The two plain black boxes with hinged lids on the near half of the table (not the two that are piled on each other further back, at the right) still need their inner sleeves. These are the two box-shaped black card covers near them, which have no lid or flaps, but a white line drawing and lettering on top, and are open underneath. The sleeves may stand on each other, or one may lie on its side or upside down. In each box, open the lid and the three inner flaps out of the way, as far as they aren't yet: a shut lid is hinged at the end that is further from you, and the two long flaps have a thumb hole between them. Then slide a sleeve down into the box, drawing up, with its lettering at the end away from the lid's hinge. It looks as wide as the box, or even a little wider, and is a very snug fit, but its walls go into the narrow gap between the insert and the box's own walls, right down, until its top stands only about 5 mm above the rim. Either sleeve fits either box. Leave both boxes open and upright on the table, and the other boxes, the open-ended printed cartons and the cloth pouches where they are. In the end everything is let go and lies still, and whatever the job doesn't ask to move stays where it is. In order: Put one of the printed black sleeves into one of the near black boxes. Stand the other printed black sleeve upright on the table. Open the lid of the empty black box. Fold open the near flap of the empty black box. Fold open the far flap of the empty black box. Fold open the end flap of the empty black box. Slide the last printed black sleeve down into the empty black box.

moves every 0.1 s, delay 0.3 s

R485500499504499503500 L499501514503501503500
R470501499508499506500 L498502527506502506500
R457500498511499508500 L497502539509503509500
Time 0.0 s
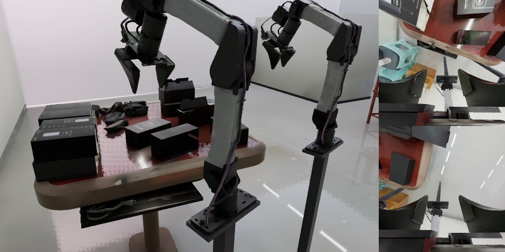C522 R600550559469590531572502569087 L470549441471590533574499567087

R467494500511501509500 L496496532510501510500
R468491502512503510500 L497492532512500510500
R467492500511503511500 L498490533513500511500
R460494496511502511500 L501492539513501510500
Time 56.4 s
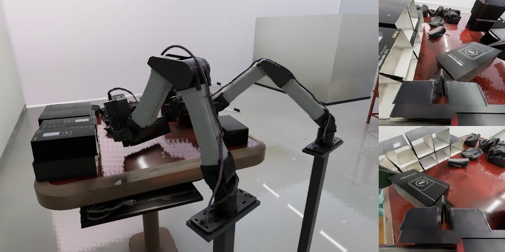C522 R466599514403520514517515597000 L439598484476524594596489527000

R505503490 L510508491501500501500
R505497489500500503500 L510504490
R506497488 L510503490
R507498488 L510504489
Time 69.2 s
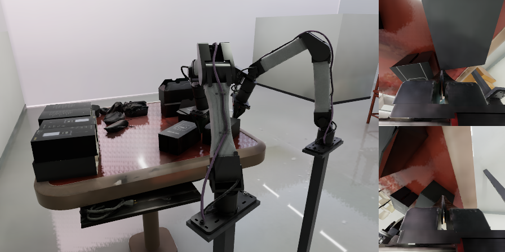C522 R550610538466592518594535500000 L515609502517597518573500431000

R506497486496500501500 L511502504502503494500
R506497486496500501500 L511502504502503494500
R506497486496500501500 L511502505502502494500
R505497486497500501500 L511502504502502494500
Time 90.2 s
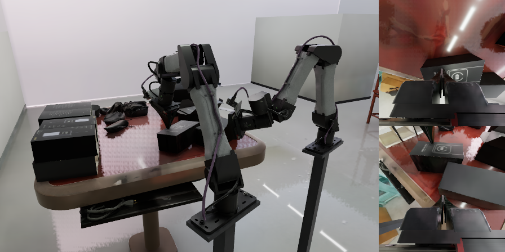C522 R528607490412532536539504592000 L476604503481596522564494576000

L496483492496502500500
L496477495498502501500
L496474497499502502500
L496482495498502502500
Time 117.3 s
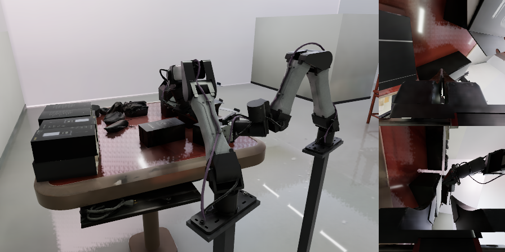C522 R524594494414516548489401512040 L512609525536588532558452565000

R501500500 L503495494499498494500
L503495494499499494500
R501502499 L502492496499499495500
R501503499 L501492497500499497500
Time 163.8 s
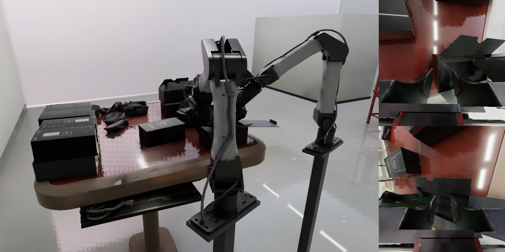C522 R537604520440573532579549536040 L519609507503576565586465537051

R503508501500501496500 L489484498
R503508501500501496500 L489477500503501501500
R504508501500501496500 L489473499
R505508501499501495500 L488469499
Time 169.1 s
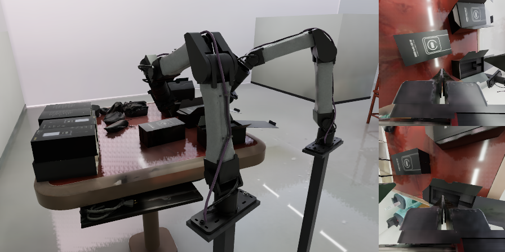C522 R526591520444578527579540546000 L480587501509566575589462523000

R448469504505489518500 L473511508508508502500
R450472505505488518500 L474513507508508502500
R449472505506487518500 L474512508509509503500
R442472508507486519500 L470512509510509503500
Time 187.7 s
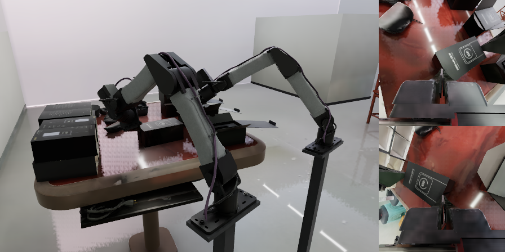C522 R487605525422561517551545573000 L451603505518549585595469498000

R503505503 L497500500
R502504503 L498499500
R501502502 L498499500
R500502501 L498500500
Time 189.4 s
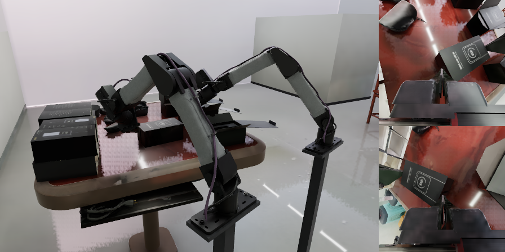C522 R488606525424563518553544572000 L449603505516550585595470500000

R492504498 L509502505
R492508497 L510500506
R493513497 L511500506
R493516496 L512500506
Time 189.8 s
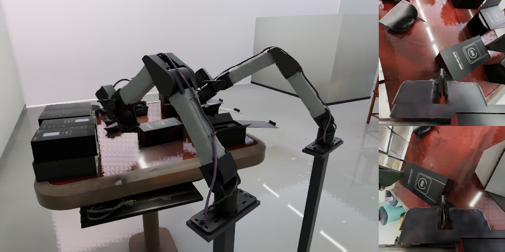C522 R487603525423562519553544572000 L448604505516550585595470500000

R494516496 L511500505
R496516495 L509500504
R496514496 L509500504
R496514496 L509500504
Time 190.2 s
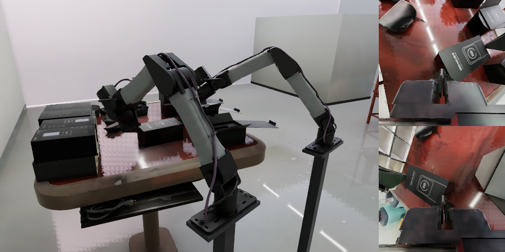C522 R486603526424562519554544572000 L449604505516550585596470500000

R496514496 L508500503
R497513496 L505499501
R497508496 L505497501
R497502496 L504496501
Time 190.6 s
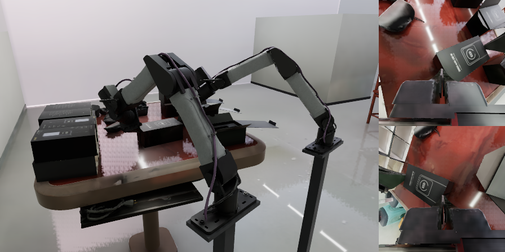C522 R486605526425563520555543572000 L450604506516551585595470500000

R497497497 L504495501
R497496497 L504495501
R497496497 L504495501
R497496497 L504495501
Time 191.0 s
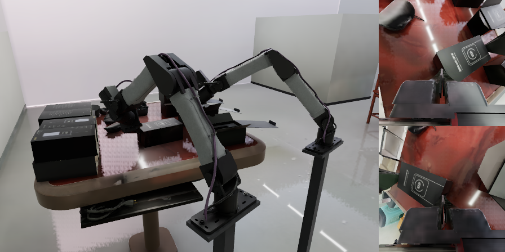C522 R486608526426564520556542572000 L450605506516551585595470501000

R497496498 L504496501
R497496498 L504496501
R497496498 L503496501
R497497498 L503496502
R497497498 L503497502
R497497498 L503498501
R498497498 L503498501
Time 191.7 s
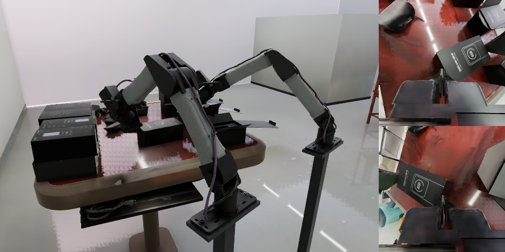C522 R486608526426564520556542572000 L451604506515551585595470501000

R498497498 L503499501
R498497498 L503499501
R498497498 L503499501
R498497498 L503499501
R498498498 L503499501
R498497498 L503499501
R498498499 L502499501
R498498499 L502499501
R498498499 L502499501
R498498499 L502499501
R496494495499499501500 L507494502501503498500
R494490491499498500500 L511488504501504496500
R494486491 L511484503502504495500
R495484490500498498500 L510481501502505493500
R498474489499497500500 L513477501501504493500
R499464488499497501500 L514475500500504492500
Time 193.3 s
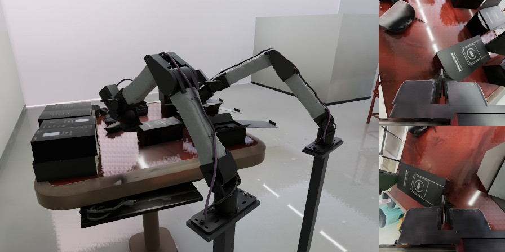C522 R485605526426564521557541571000 L450602507515550585596471500000

R511464491498496500500 L524469503500504493500
R522462496497496500500 L532464507499504493500
R530455499497496500500 L540460511499504493500
R534445502498496502500 L544459514499504493500
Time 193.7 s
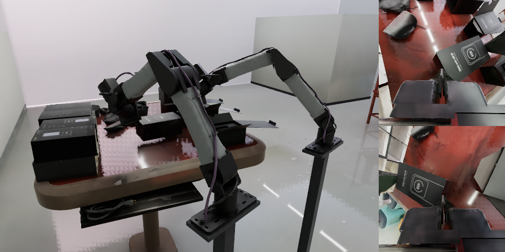C522 R485600527428566522558540571000 L450596507515549586596472500000

R535440502498496503500 L544461514498503493500
R534442499498495503500 L541465512497502492500
R533443497497495503500 L540469510496501492500
R532443496497494504500 L540471509496501492500
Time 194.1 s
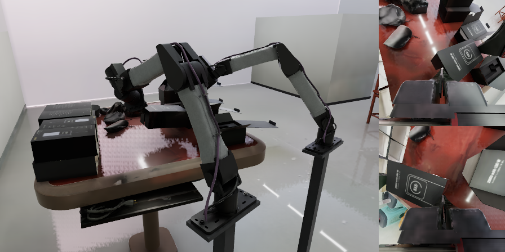C522 R494590531431568524561538570000 L459581511518546587596473495000

R535449490497495503500 L543479501495501491500
R537454485498496503500 L544483496494501491500
R540460476498495503500 L544484493497502493500
R542468471498495502500 L545486493499502495500
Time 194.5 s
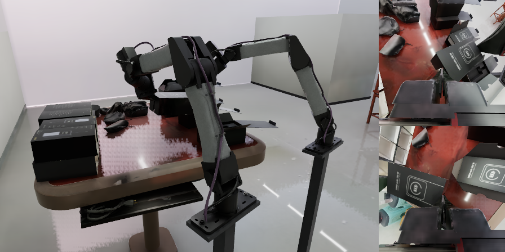C522 R504577535432568526563536569000 L469570514520546586595471494000

R531481474498495501500 L534497495498502495500
R529487473498495502500 L534503495498501495500
R531491473498496504500 L538508494498501495500
R539496472497497502500 L544511493498502495500
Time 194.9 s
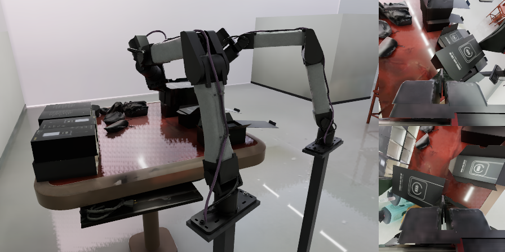C522 R515566532431567528563536569000 L481561511521545587595470492000

R540491473497498503500 L543502496501502497500
R531489477497498504500 L532496500504502498500
R532492476496498504500 L533498499504501498500
R534496476496499503500 L535501499503501497500
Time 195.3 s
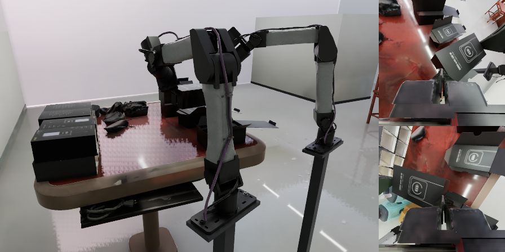C522 R528567528433569528564533570000 L493564507524548584594467492000

R528498478495499503500 L529502500503501497500
R529497479495499504500 L530499501504501498500
R530498479495499505500 L531499501505501498500
R523500482495500504500 L525499503504501498500
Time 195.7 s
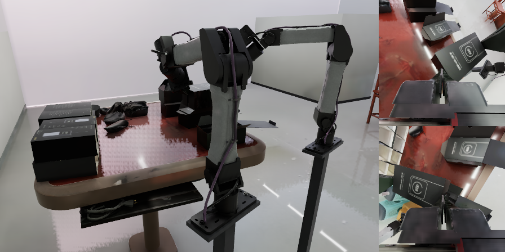C522 R539566524434569529564532570000 L504564504526548584593465491000

R517501484496500506500 L520502505505501499500
R510504487496500508500 L515507507505500499500
R506507489496500507500 L512508507505500499500
R502507492496500507500 L506507509505499500500
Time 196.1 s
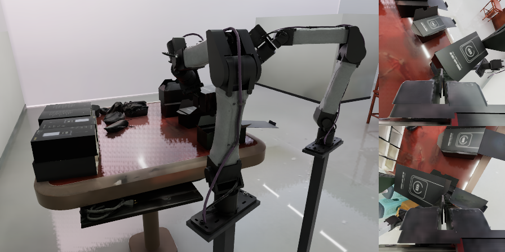C522 R548565521434569530564531570000 L512565502527547584593465489000

R497505495497500508500 L500503511506498500500
R497507495497501507500 L499505511506498501500
R496503495497501507500 L498500511507499501500
R496501496497501507500 L497498512507498501500
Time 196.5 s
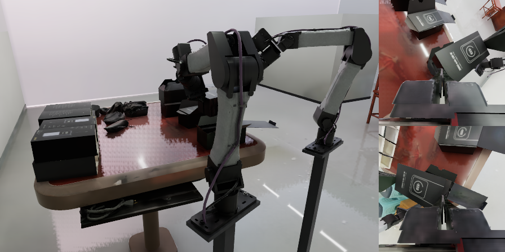C522 R552570519435570529565531569000 L516571500529549582592463490000

R496501497497500507500 L496497512507498501500
R497503498497500507500 L495499511506498501500
R497504498497500506500 L495500511506499501500
R498504498497500505500 L495501511505499501500
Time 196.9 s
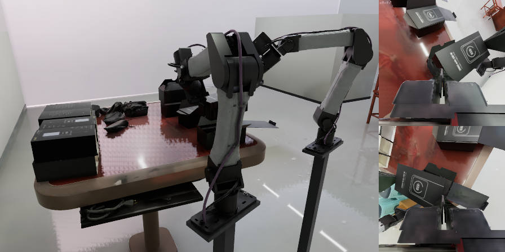C522 R553573519436571530566530569000 L517574500528549582592463490000

R498505498497501505500 L494502511505498500500
R498503498497500505500 L494500511505498500500
R499502498497501505500 L494499512505498501500
R498499498497500505500 L494497512505499501500
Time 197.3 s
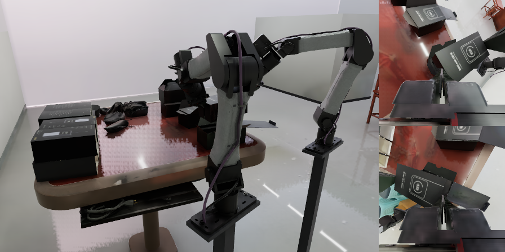C522 R553575519436571530565530569000 L517576500528549582592463491000

R499499498497500505500 L494497512505499501500
R499499498497500505500 L494497512505499501500
R499499498497500505500 L494497512505499501500
R498498498497500504500 L494498511505499501500
R498497498497500503500 L495499510504499500500
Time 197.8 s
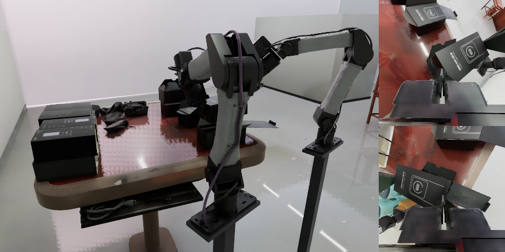C522 R553576519436570530565531569000 L517576500528549582592463491000

R498498498498500503500 L496501507
R498498497498499502500 L497501504
R497498497498499502500 L498500502
R497498497 L498501501
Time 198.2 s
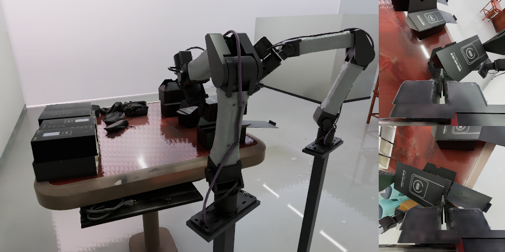C522 R553576519435569530566533568000 L516575502527546584593464490000

R497499497 L498501501
R497499497 L498501501
R497499497 L498501501
R497499497 L498501501
R497499497 L498501501
R497499497 L499501501
R497499497 L498501500
R497499497 L498501501
R499501498497499498500 L500502501497501498500
R501503499495500494500 L502503501495503496500
R501502499493501493500 L501503502494503494500
R501502499493501492500 L501500502494503493500
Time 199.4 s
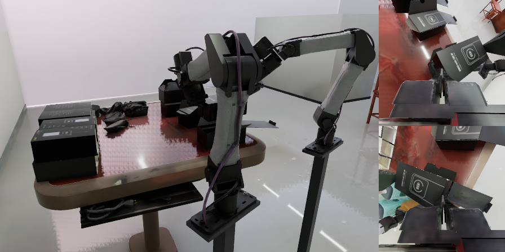C522 R553576519434569530566533568000 L516575503527546585593465489000

R500501499493501492500 L501499500494503493500
R501501499493501492500 L502499500493504492500
R500506500494501493500 L503503500494504493500
R499511500495501494500 L503506499495503494500
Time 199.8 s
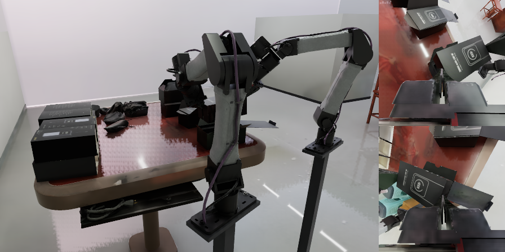C522 R553577519437573527568534565000 L515578504529549582592461491000

R500513500496500495500 L504509497497503495500
R500514500497500496500 L504508497498503495500
R500514500498500497500 L504509496498503496500
R500517500498500496500 L505512496498503496500
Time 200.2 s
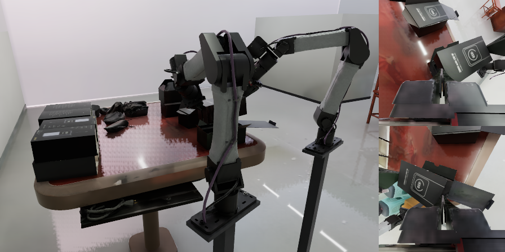C522 R552578519440576525569535563000 L514580505531551581591458491000

R500518500499500497500 L505512497498502496500
R500516501499500497500 L504511497499502497500
R500516501500500497500 L504509497499502497500
R500512502 L504506498499502497500
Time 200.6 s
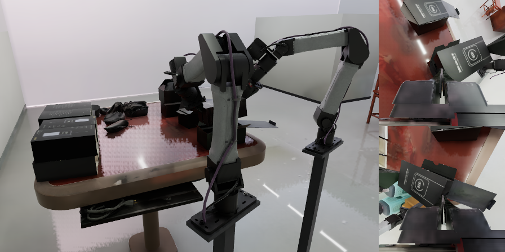C522 R553580519440576524570535563000 L515582505532551580590457492000

R500510502 L504503498499502497500
R500508502 L504502498500502497500
R500507502 L504502498500502497500
R500507502 L504501498500502497500
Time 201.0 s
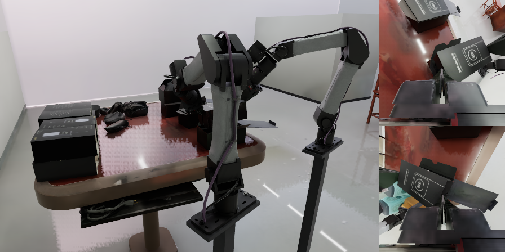C522 R553582518440577523570535563000 L515584504532552580590457492000

R500507502 L504501498499502497500
R500507502 L504501498499502497500
R500507502 L504501498499502497500
R500507502 L504501498499502497500
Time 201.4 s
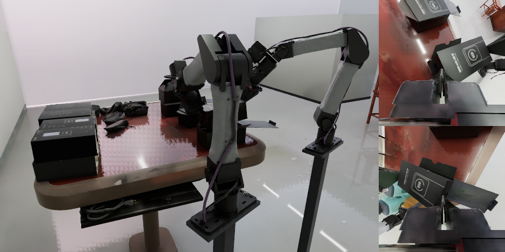C522 R553582518440577523570535563000 L515584504532551580590457492000

R500507502 L504501498499502497500
R500507502 L504501498499502497500
R500507502 L503501498499502497500
R500507502 L504501498499502497500
R499503501500499500500 L503498499500501499500
R498499500499498501500 L503497500501500501500
R498497500499498502500 L502496500
R499499500 L503496499501499501500
R500502500500497501500 L504497498
R501504501501497500500 L506496497501499500500
R502504502501497499500 L507495496501499500500
R501504503502497499500 L507494496
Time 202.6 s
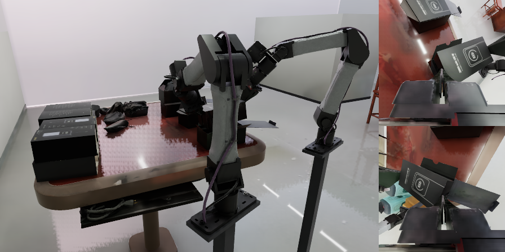C522 R552582518439576522569537563000 L514585505530552580590458493000

R501504503502496499500 L506493497502499500500
R501506503502497498500 L505493497
R501506504502497498500 L505493497502500499500
R502506503502498498500 L505491498
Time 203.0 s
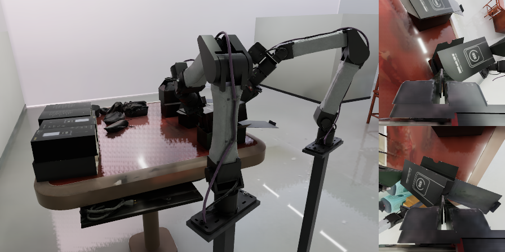C522 R552583518439576520568538563000 L514587504529553580590457496000

R502506504502498498500 L505490498
R502505503503498498500 L505490498
R502505503503498497500 L505489498
R502504503503498497500 L505489498
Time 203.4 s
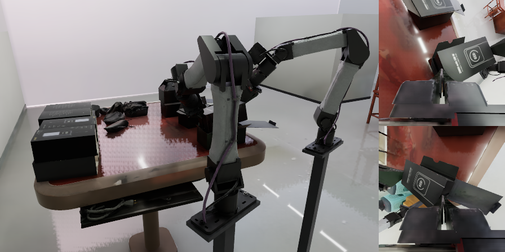C522 R552584518438576519567538563000 L514588504528553580590457497000

R502504504502499497500 L505489498
R502504503502499498500 L505491499
R502504503 L505494499
R502504503 L505495499
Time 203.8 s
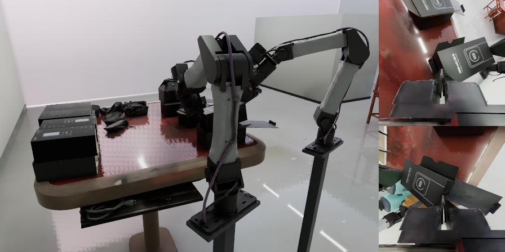C522 R552584518438576519567538564000 L514587504528552580590457497000

R502504503 L505495499
R502504503 L505495499
R502504503 L505495499
R502504503 L505495499
R502504502 L504496499
R502504502 L504496499
R502504502 L504496499
R502504502 L504496499
R502504502 L504496500
R501504502 L504496500
R502504502 L504497500
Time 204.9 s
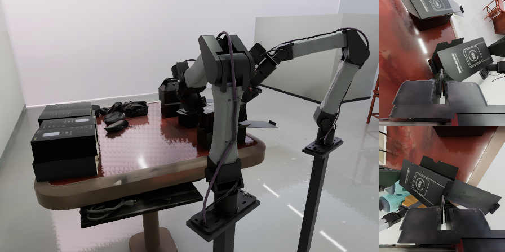C522 R552584518438576519567538564000 L515586504528552581590457496000

R502504502 L504497500
R501504502 L504496500
R501504502 L504496500
R501503502 L504497500
R500503501500499499500 L503499500
R499503500499499500500 L501501501500500500500
R500505500 L502503501
R500507501500498500500 L502503500
R500507501 L503504501500499500500
R500506502 L502503502
R498504503 L500501504
R497502504 L499500505
R497501505 L498499507
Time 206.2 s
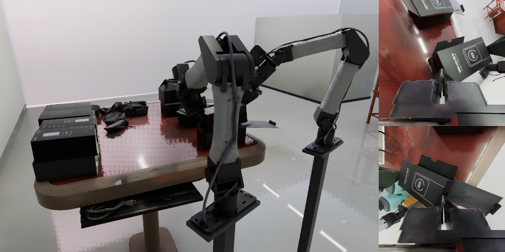C522 R553586518439577519567538564000 L515588503528553580590457497000

R496501505 L498500508
R496503504500497499500 L497502508
R496504503500497499500 L496504509
R496505502500497499500 L496506509
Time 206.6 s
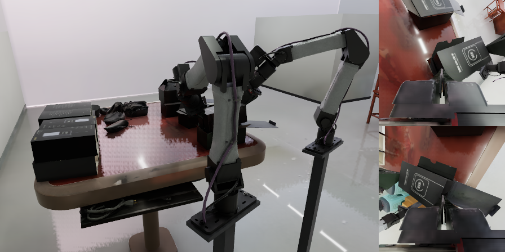C522 R552586520438576519567538564000 L515588504528552581590457497000

R496506502 L496508509
R494507501 L494509508
R493507499500498498500 L493509507
R492506498 L492509505
